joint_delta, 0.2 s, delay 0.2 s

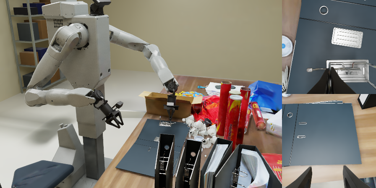R joints 31 -20 -13 127 -29 -52 -7, 409 -363 209, 71 -3 -70, -4 -100 -1, 43. L joints 66 25 -96 -72 40 35 34, 629 -45 141, 7 -43 -90, -99 -16 0, 4. Torso joints -191. Base. Camera 983 -1588 889, -32 88 -34, 94 34 0

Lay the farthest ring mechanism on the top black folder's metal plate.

R500500500500500500500499 L475455524554420461556496 B500500500
